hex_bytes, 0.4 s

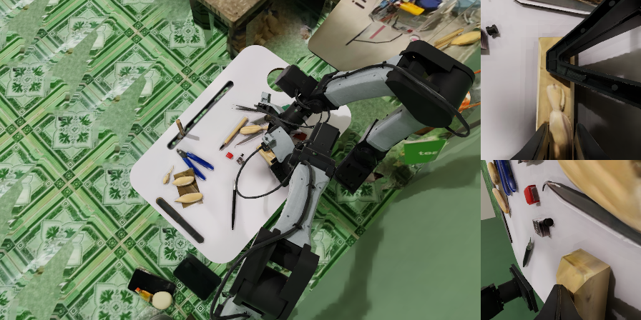R 72 844 257, -63 52 -57, 45 85 28, 0. L 103 838 213, -27 91 33, 77 0 63, 20. Camera 878, 0 97 25, 100 0 0

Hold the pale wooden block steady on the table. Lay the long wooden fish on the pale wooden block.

8008008008007F77FAFFF8928436F476C84F7A9B5B
